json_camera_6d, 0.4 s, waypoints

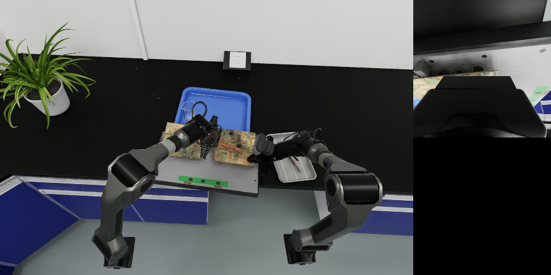R 171 85 917, -60 26 75, -31 79 -52, 0. L 21 14 939, 17 20 96, -30 94 -15, 7. Camera 866, 1 -57 -82
{"right": {"position": [0.171, 0.085, 0.917], "rotation": [0.736, 0.549, 0.396, -0.310, 0.793, -0.524], "gripper": 0.000}, "left": {"position": [0.021, 0.014, 0.939], "rotation": [0.939, 0.264, -0.222, -0.300, 0.943, -0.147], "gripper": 0.007}}

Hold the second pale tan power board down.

{"right": {"position": [0.174, 0.092, 0.922], "rotation": [0.752, 0.544, 0.371, -0.310, 0.790, -0.529], "gripper": 0.000}, "left": {"position": [0.029, -0.001, 0.948], "rotation": [0.935, 0.271, -0.230, -0.303, 0.946, -0.118], "gripper": 0.000}}
